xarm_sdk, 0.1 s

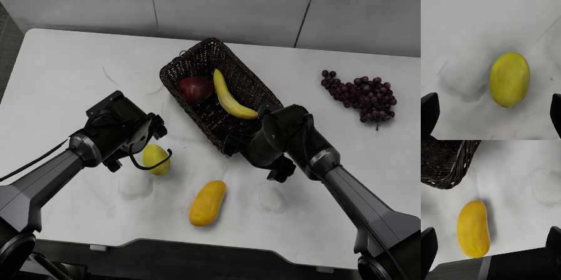R 281 -62 156, 0 18 -98, -31 -93 -17, 93. L 290 187 141, 12 8 -99, 72 -69 3, 91. Camera 13 -12 937, 37 5 -93, 13 -99 0
right.set_servo_cartesian([281.1, -61.8, 155.9, -170.1, 3.2, -18.0])
right.set_gripper_position(791)
left.set_servo_cartesian([289.6, 187.2, 141.5, 178.3, -7.9, 46.5])
left.set_gripper_position(778)

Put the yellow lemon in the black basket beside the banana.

right.set_servo_cartesian([231.2, -96.7, 150.6, -173.5, 6.5, -12.7])
right.set_gripper_position(796)
left.set_servo_cartesian([290.0, 154.9, 114.8, 177.3, -9.7, 46.3])
left.set_gripper_position(785)
